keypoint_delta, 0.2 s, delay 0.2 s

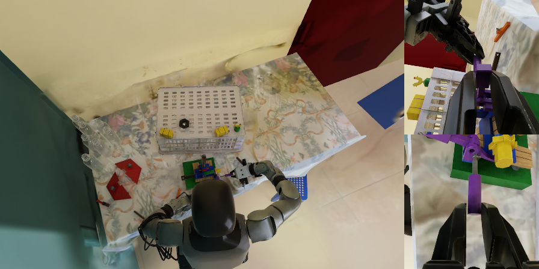R 149 1087 310, -72 69 1, -21 -23 95, 11. L 78 1082 249, 89 4 45, 6 98 -20, 13. Camera 1163, 0 90 43, 100 0 0

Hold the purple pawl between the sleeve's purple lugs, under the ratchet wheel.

R500505497496494513501499491 L500500500499487503501513498
